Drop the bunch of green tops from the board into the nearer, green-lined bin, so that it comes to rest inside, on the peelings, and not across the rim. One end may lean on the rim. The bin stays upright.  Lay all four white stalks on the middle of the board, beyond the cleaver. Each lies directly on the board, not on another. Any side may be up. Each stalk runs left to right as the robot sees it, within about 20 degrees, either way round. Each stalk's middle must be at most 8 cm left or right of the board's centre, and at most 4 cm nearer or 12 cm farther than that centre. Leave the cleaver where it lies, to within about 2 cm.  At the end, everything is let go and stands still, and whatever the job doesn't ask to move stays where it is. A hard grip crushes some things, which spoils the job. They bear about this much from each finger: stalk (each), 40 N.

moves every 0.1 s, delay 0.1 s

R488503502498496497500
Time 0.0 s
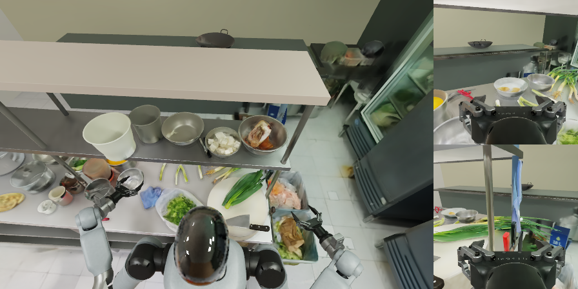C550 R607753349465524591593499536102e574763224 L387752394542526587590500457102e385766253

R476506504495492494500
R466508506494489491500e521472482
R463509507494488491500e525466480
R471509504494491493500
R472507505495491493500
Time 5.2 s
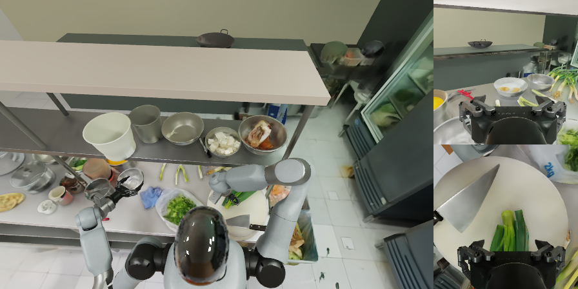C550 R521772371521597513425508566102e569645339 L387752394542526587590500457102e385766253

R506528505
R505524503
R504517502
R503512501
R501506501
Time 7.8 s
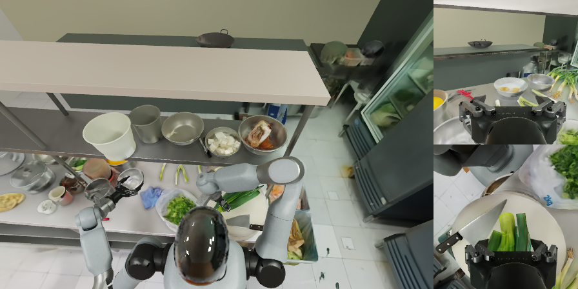C550 R509760354524597499429519567086e562641338 L387752394542526587590500457102e385766253

R484461463492506499490e484473474
R490461462492508498490e486469467
R510469476496510496490
R523479486498511496490
R529484487498512496490e510482468
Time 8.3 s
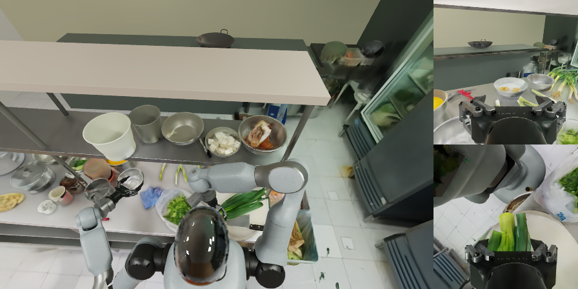C550 R507743336527595482440531573086e559631327 L387752394542526587590500457102e385766253

R532491492499511498490e510482466
R537497500501510498490
R539499500500510499490
R526500499500506499490e506491477
R525501499500506501490e506490473
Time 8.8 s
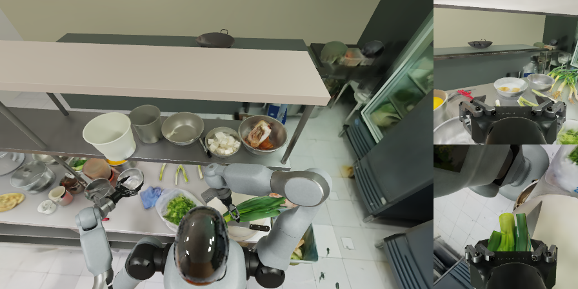C550 R523740334526593476455534582086e568626315 L387752394542526587590500457102e385766253

R533502501501508502490
R537504500500511504490
R524503499500507503490e510496478
R524504499500506504490e508495475
R532505501501508505490
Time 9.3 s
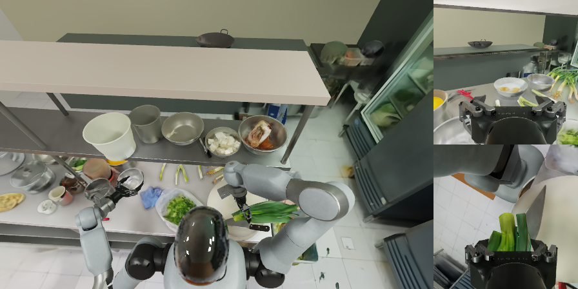C550 R537741334519595473463532587086e577624303 L387752394542526587590500457102e385766253

R536507500501510508490
R523505499501507505490
R522505499501507506490e518505478
R530507501502508509490e525510471
R535509501502510510490
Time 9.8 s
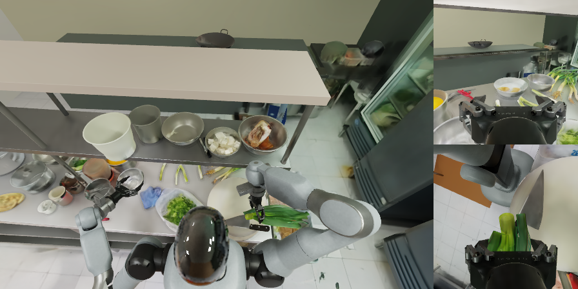C550 R552744335505596474472526592086e590628292 L387752394542526587590500457102e385766253

R533512501502509510490
R531513502502509511490
R529513502502509511490
R529516503502509510490e520519479
R528520504502510509490e515516484
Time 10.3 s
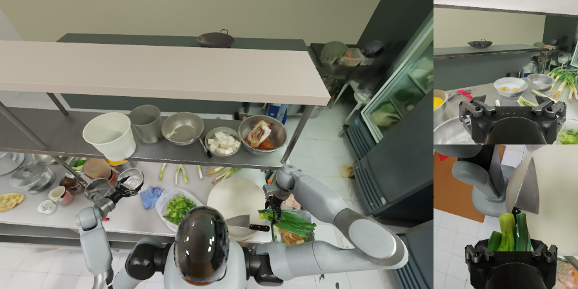C550 R569751336483596478482519596086e606639278 L387752394542526587590500457102e385766253

R530521505502510509490
R518514503501506506490
R517515505501507505490
R521521506502508507490e510513497
R526526506502510508490e512517497
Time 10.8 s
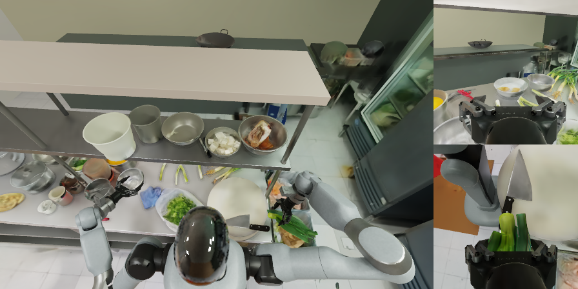C550 R580760338468593483492515599086e613647273 L387752394542526587590500457102e385766253

R519517503501507505490
R517518504501506505490
R520523507502507506490
R524529506501510507490
R517520503501507504490
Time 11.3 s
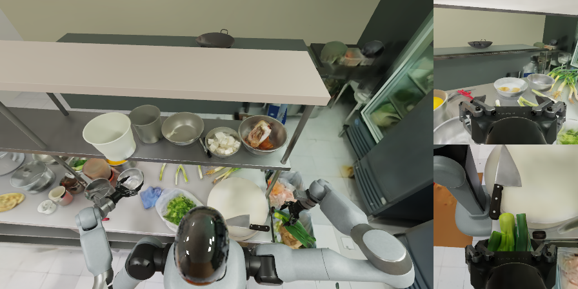C550 R590771340456589491504512599086e619656272 L387752394542526587590500457102e385766253

R516520504501506504490
R518524506502507506490
R523531506501509507490
R516521504500507504490
R515520505501507504490
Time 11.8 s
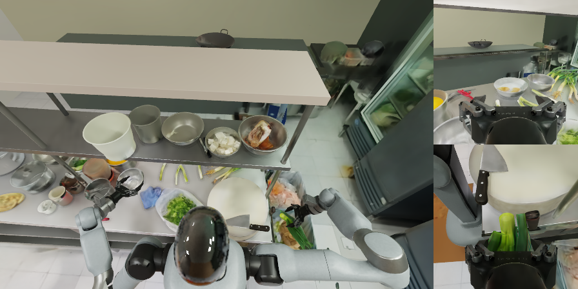C550 R599783342447585498515512598086e625667273 L387752394542526587590500457102e385766253

R517525507502508505490
R521533505501509506490
R514521504501506504490
R514521504501506503490
R516525507502508504490
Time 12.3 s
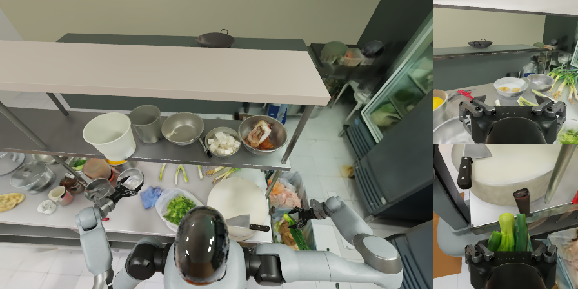C550 R606795345441581506525511596086e629679273 L387752394542526587590500457102e385766253

R519532507502509506490
R514521505501506504490
R514522506502506503490
R516525509503508504490
R517531506502509505490
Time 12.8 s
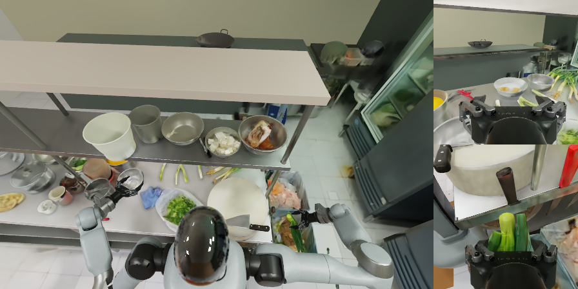C550 R613807348437576516536510593086e631694271 L387752394542526587590500457102e385766253

R513522505501506503490
R512516507502505503490
R511514508502505503490
R510516505502505502490
R508511505502504502490
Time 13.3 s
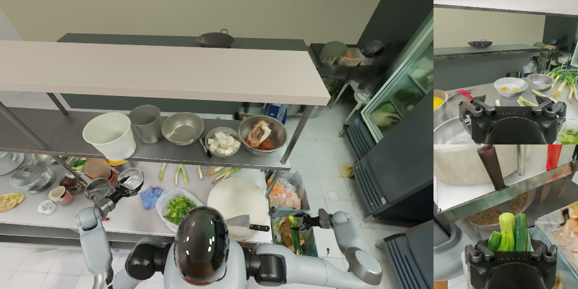C550 R619819350434571524544512589086e631711269 L387752394542526587590500457102e385766253

R507508504501503501490
R505507504501502501490
R504506503501502501490
R503505503
R503504503501502501490
